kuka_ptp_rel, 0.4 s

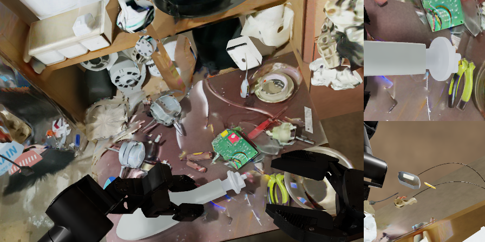R joints 57 -36 -32 -118 -64 2 75, 222 -268 368, 44 89 14, 83 -35 -44, 82. L joints -23 18 -59 -92 -5 42 -40, 333 -104 47, 5 -61 -79, -100 -9 1, 43. Camera 69 -251 849, 53 15 -83, -18 -94 -28

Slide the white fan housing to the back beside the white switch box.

L: PTP_REL {A1 -0.41, A2 4.54, A3 4.46, A4 -7.25, A5 8.11, A6 -0.44, A7 -4.18}
L: GRIP(0.0)
